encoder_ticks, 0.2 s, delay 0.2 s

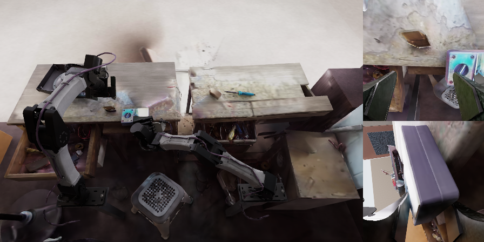R joints 66 162 129 5 48 109, 385 195 19, 92 22 -32, -30 -13 -95, 47. L joints -10 111 100 -51 -6 -10, 445 337 145, 48 3 -88, 4 -100 -2, 86. Camera -183 -17 908, 53 -3 -85, -3 -100 1
2795,3896,3518,2100,2598,3287,47,1937,3310,3188,1464,1975,1936,86

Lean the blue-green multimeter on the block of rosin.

2795,3871,3532,2075,2604,3288,27,2031,3235,3149,1492,2031,2027,87
